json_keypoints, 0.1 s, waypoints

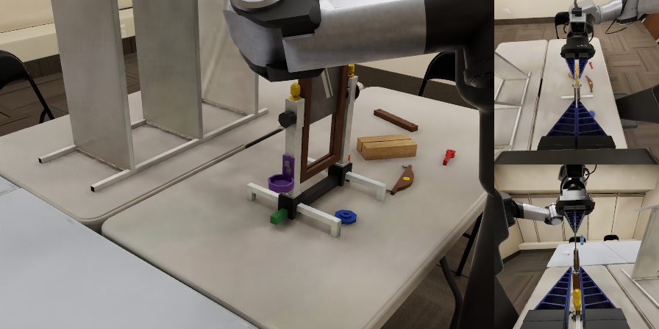R 378 -111 355, 3 100 4, 100 -3 0, 17. L 381 -14 419, -1 -74 -67, -100 3 -1, 3. Camera -206 912 640, 58 -68 -45, -76 -65 0
{"right": {"points": [374.3, -230.9, 350.7, 359.9, -110.4, 355.3, 396.8, -111.7, 355.4]}, "left": {"points": [382.8, 75.3, 498.7, 369.8, -13.8, 418.6, 392.3, -14.4, 418.8]}}

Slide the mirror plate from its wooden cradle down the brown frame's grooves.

{"right": {"points": [374.8, -231.2, 350.2, 359.0, -110.9, 355.3, 396.5, -111.9, 355.6]}, "left": {"points": [382.2, 74.5, 488.2, 370.8, -14.3, 407.7, 390.7, -14.7, 407.8]}}
